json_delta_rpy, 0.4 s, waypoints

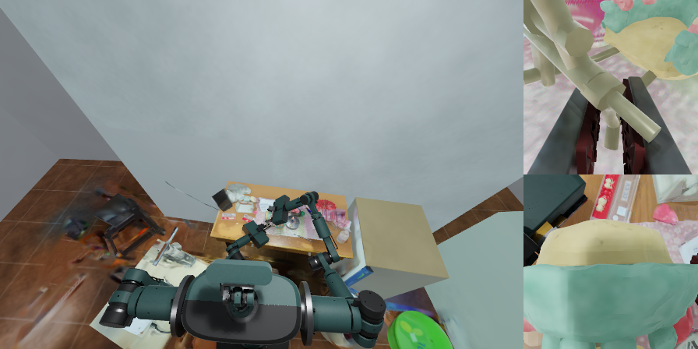R 485 -69 116, 7 62 -78, 99 -11 0, 69. L 462 -71 23, 64 -69 -34, -73 -68 1, 8. Camera -73 -63 1177, 63 4 -78, 6 -100 0

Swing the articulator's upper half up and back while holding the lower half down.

{"right": {"position": {"x": 1.5, "y": 12.8, "z": -0.3}, "rotation": {"roll": -3.4, "pitch": 0.5, "yaw": -1.9}, "grip": 0.67}, "left": {"position": {"x": -2.7, "y": -1.3, "z": -2.2}, "rotation": {"roll": 0.4, "pitch": 0.1, "yaw": -0.5}, "grip": 0.00}}
